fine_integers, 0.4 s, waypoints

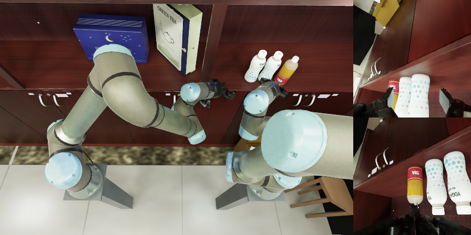R 391 -457 215, 65 -60 -48, 68 74 0, 0. L 451 -275 101, 47 -72 -51, 80 60 -11, 72. Camera -181 1 947, 48 -1 -88, 0 -100 1
39079,-45685,21532,7620,19552,-4555,47,45118,-27541,10100,9158,19798,-6572,7204

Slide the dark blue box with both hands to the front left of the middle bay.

39085,-45678,21559,7634,19526,-4563,23,35151,-12965,10463,9594,21016,-7512,7280
